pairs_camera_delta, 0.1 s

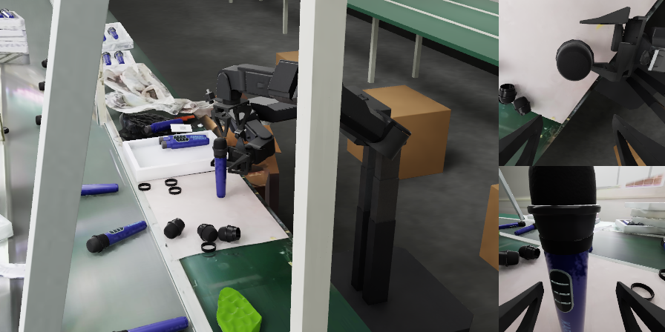R -90 2 2155, -67 30 -68, -75 -27 61, 75. L -53 -113 2055, 2 92 40, 63 -32 71, 74. Base. Camera 995, 0 -91 -41

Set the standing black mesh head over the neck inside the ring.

R: position x=+13 y=-8 z=+9 rotation rx=-0.1 ry=-0.4 rz=-0.2 grip=+1 | L: position x=+0 y=+0 z=+0 grip=+1 | base forward=+0 left=+0 turn_left=+0.0
